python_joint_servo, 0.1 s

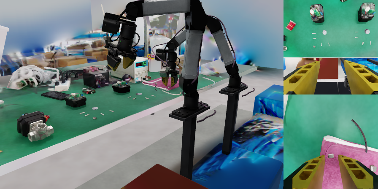R joints 25 116 76 -48 -15 -79, 318 -35 23, -8 24 -97, 97 25 -2, 30. L joints 50 87 81 -72 16 47, 233 434 209, 36 -1 -93, 1 -100 2, 57. Camera -520 1098 407, 65 -69 -30, -73 -68 0
right.servo_j([0.440, 2.032, 1.332, -0.838, -0.257, -1.377])
right.gripper.move(0.030)
left.servo_j([0.871, 1.510, 1.420, -1.248, 0.287, 0.817])
left.gripper.move(0.057)

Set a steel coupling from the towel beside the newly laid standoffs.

right.servo_j([0.446, 2.064, 1.332, -0.832, -0.249, -1.373])
right.gripper.move(0.031)
